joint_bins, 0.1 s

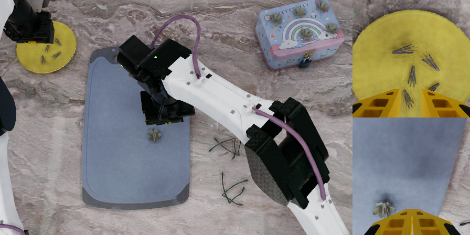R joints 46 133 115 -71 0 38, 313 25 56, 0 0 -100, 15 -99 0, 0. L joints 4 143 131 -69 1 4, 517 335 50, 13 0 -99, -1 -100 0, 19. Camera -1 -10 871, 36 2 -93, 1 -100 -2

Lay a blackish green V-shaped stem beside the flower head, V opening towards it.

128 129 128 128 128 129 0 128 128 128 128 128 128 52
